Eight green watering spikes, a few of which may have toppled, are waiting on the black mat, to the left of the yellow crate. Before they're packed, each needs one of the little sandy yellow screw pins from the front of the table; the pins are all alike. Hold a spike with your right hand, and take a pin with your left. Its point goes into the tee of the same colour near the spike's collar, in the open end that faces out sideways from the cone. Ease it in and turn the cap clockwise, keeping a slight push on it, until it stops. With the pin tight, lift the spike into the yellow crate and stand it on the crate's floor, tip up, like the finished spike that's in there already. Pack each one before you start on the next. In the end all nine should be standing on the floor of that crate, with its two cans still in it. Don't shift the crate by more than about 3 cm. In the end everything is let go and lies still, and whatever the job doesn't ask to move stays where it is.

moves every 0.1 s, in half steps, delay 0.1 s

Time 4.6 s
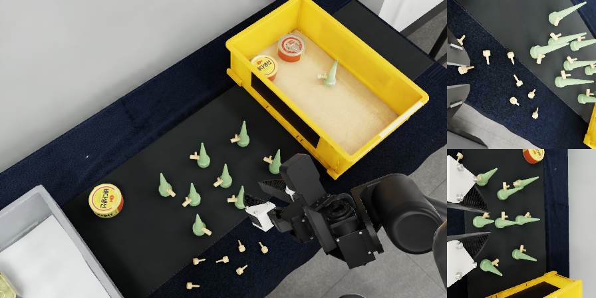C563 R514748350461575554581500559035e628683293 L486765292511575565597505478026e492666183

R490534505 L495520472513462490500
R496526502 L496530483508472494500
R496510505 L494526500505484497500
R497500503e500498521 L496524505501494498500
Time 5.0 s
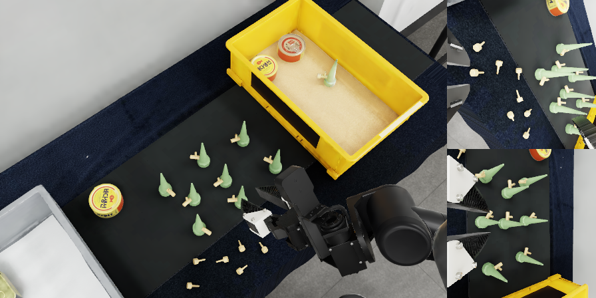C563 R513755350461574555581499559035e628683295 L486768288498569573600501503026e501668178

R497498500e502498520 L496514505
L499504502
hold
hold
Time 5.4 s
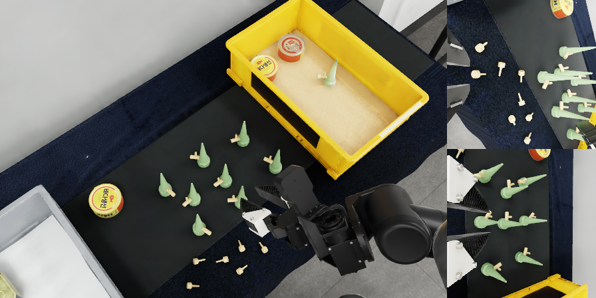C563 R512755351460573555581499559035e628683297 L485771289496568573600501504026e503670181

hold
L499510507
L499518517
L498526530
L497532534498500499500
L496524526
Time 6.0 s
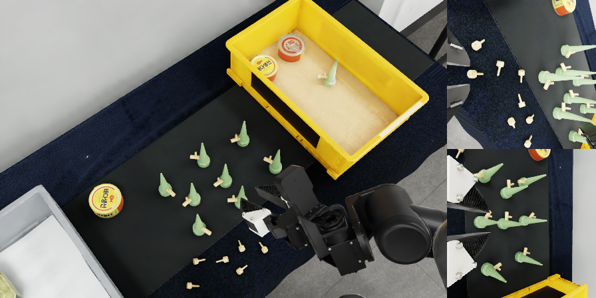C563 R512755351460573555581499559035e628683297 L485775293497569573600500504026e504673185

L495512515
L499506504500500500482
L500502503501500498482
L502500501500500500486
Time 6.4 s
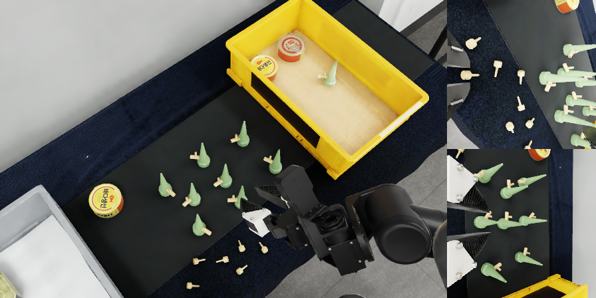C563 R512755351460573555581499559035e628683297 L484777295497569572600500504017e504675189

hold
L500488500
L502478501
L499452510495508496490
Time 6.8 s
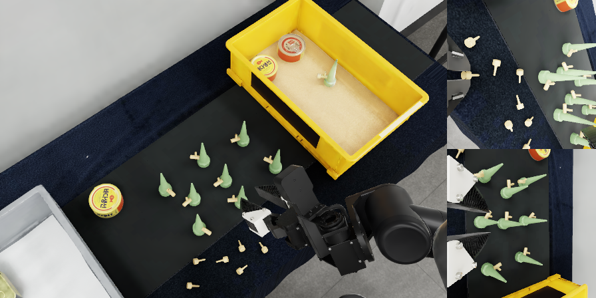C563 R512755351460573555581499559035e628683297 L485776295497569572600500504012e503674188

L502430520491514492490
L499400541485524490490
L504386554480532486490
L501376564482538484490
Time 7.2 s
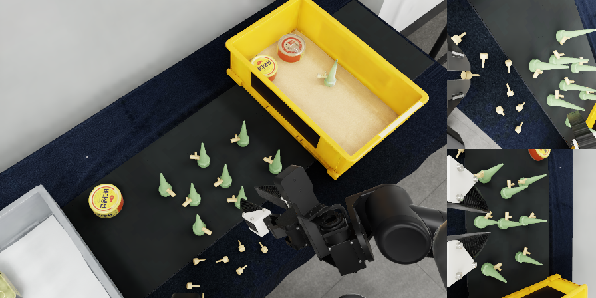C563 R512755351460573555581499559035e628683297 L487763298512576563599491492012e494670188

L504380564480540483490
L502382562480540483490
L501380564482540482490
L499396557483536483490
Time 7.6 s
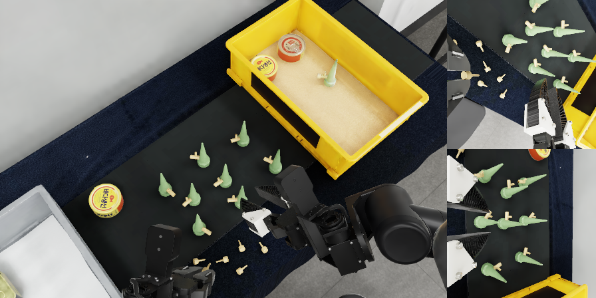C563 R512755351460573555581499559035e628683297 L490737310543581540589471464012e476663207

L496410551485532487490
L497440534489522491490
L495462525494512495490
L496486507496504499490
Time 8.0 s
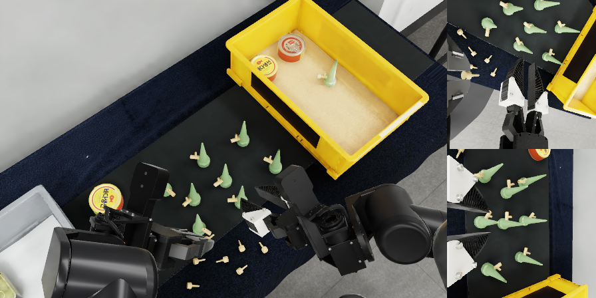C563 R512755351460573555581499559035e628683297 L490723318556579526578460452012e468656223

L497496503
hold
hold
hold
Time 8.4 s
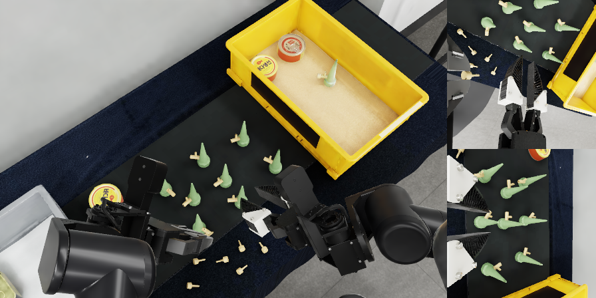C563 R512755351460573555581499559035e628683298 L489723318555579525579460452012e467655225

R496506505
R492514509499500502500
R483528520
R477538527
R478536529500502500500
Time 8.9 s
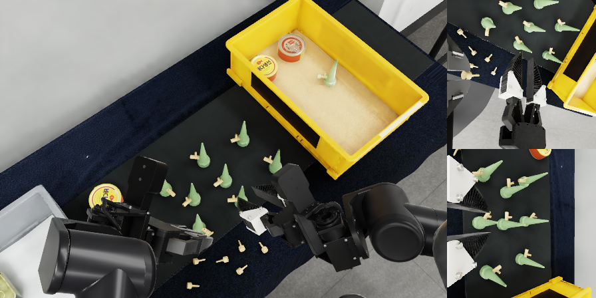C563 R510759353460574554580500559035e626683299 L489723318555580525579460452012e467655225

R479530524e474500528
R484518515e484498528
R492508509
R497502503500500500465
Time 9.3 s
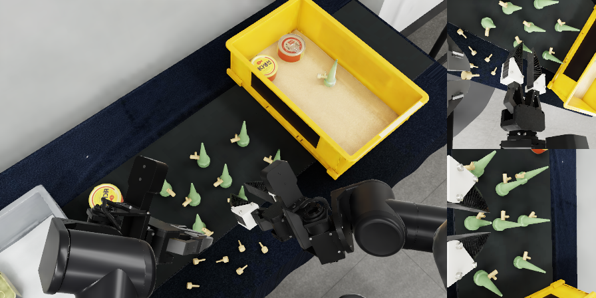C563 R507764357460574555581500559035e622683303 L489723318555580525579460452012e467655225

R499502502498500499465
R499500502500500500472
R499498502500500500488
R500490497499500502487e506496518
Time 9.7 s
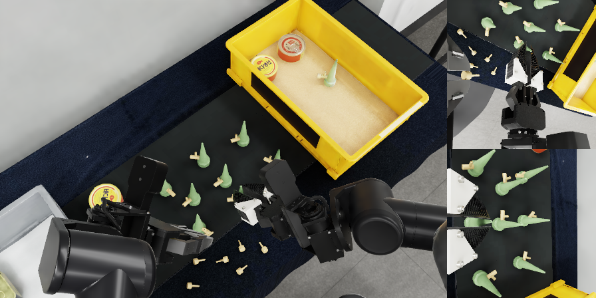C563 R507765358460574555581500559013e622682304 L489723318555580525579460452012e467655225

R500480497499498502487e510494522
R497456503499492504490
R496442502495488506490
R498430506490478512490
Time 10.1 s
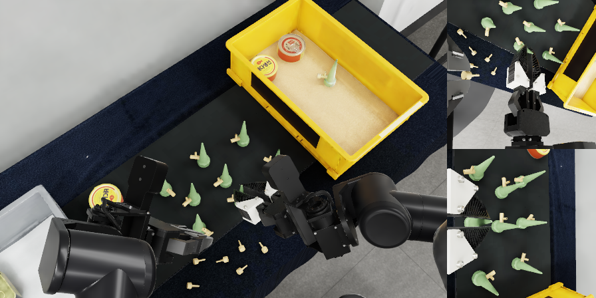C563 R507760356457575551579503562013e625681308 L489723318555580525579460452012e467655225

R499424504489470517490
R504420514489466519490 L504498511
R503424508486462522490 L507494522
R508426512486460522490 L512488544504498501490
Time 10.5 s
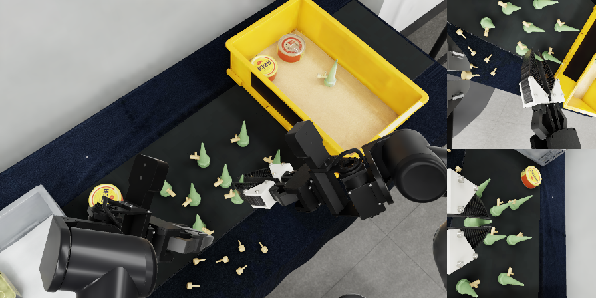C563 R506746355438572531561520576013e637673319 L490723319555580525579460452012e468656227

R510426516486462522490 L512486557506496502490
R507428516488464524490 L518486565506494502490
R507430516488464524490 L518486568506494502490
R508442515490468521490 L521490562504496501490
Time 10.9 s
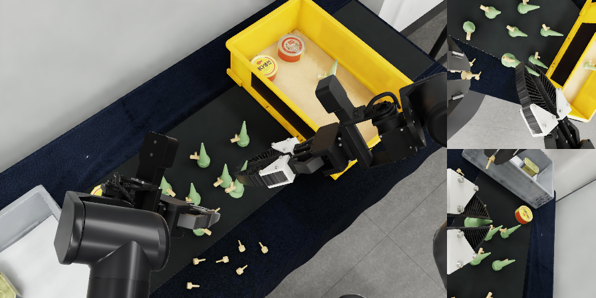C563 R506731353421561502532538587013e648660331 L493721330553580529581463453012e470657234

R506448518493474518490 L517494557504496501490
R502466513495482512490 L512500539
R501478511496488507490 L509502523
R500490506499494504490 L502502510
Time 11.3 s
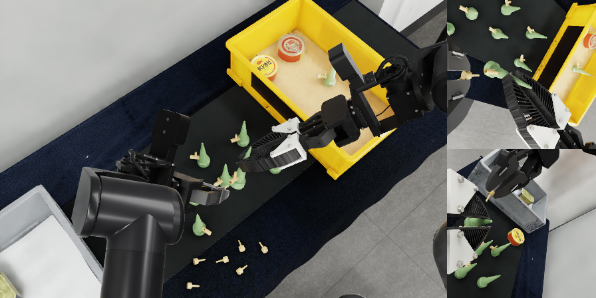C563 R507722355416551484512546588013e649655336 L497720340552579532582465454012e474657242

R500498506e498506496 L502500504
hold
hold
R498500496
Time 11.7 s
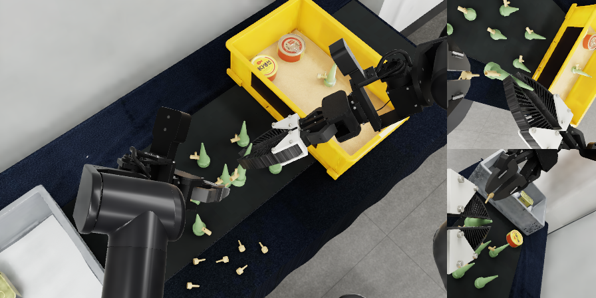C563 R507721356415551483510546588013e648655336 L497720341552579532582465454012e474657243

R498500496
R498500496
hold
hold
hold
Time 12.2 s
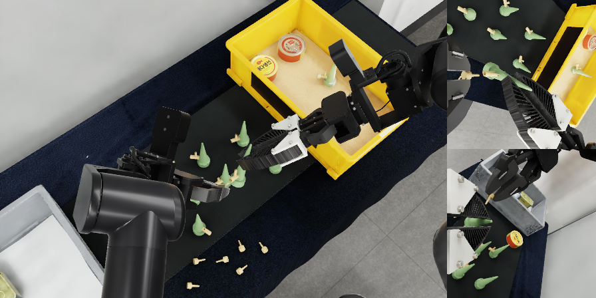C563 R507721356415550483510546588013e648655336 L497720341552579532582465454012e474657243

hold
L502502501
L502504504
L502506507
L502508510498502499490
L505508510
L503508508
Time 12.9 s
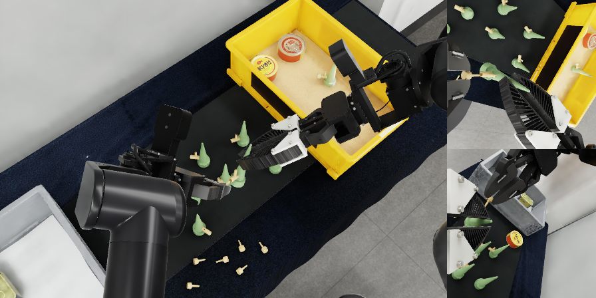C563 R507721356415550483510546588013e648655336 L498721343553579531581464454012e475657245

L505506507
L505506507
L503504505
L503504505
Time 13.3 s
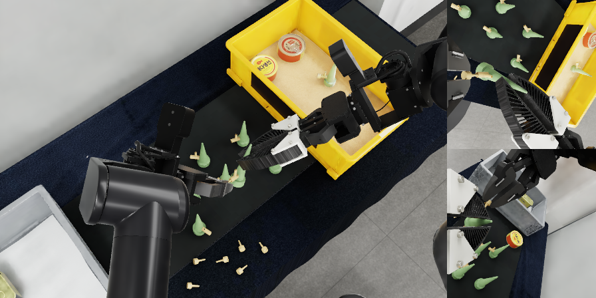C563 R507721356415550483510546588013e648655336 L499722344553579531581464454012e476657247

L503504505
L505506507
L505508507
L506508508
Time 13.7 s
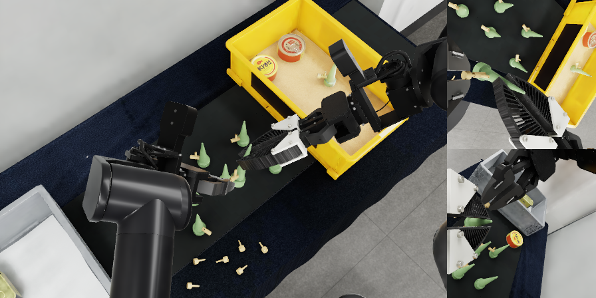C563 R507721356415550483510546588013e648655336 L500723345553579531581464454012e477657248

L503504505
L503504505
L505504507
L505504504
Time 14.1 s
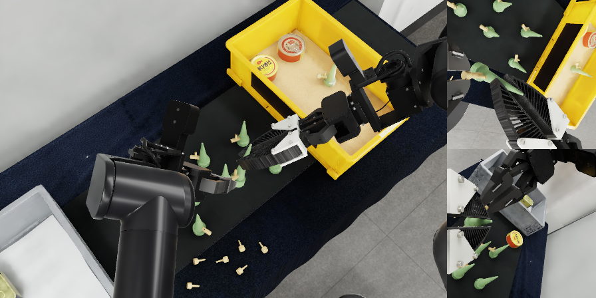C563 R507721356415550483510546588013e648655336 L501724346553579531581464454012e478658249

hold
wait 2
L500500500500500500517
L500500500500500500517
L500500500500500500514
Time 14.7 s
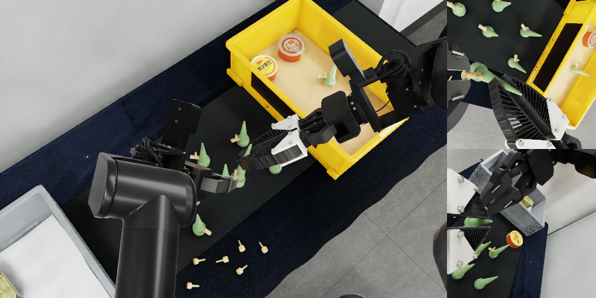C563 R507721356415550483510546588013e648655336 L501724347553579531581464454021e478658249

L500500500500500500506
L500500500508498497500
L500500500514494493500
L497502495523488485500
